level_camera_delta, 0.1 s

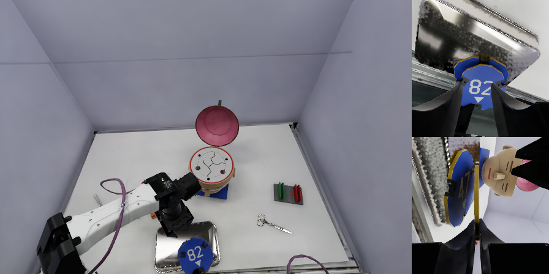R -52 785 94, -23 29 93, -8 -96 27, 5. L -104 744 221, -4 100 4, 83 1 56, 40. Camera 878, -2 76 65, 100 2 0

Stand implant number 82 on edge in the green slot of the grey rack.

R501485495496502501495 L499497505501502500500
